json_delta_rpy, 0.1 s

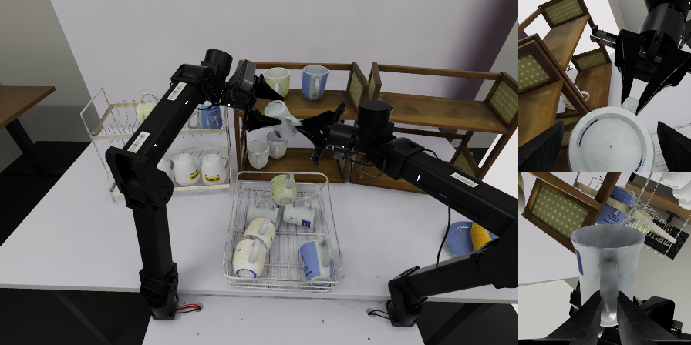R 302 -42 333, 56 82 -10, -76 46 -46, 13. L 322 18 366, 4 -95 -32, -92 9 -38, 76. Camera -322 50 704, 76 2 -65, 2 -100 0

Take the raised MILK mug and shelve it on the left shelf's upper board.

{"right": {"position": {"x": 0.4, "y": -0.1, "z": -0.6}, "grip": 0.00}, "left": {"position": {"x": 0.0, "y": 0.2, "z": 0.4}, "grip": 0.88}}
